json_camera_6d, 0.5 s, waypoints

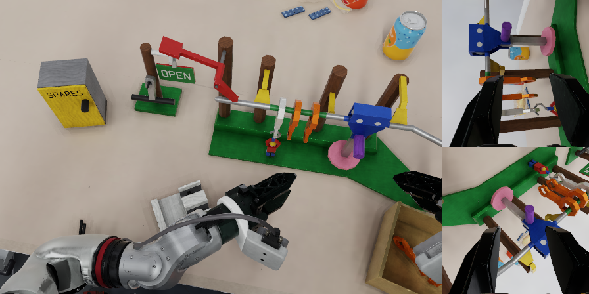R 247 53 505, -42 -19 89, -72 -52 -45, 39. L 96 57 562, 83 -40 38, -8 60 80, 39. Camera 662, 0 -46 -89
{"right": {"position": [0.247, 0.053, 0.505], "rotation": [-0.550, 0.831, -0.082, -0.724, -0.523, -0.450], "gripper": 0.039}, "left": {"position": [0.096, 0.057, 0.562], "rotation": [0.545, 0.693, -0.471, -0.076, 0.600, 0.796], "gripper": 0.039}}

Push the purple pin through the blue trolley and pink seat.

{"done": true}
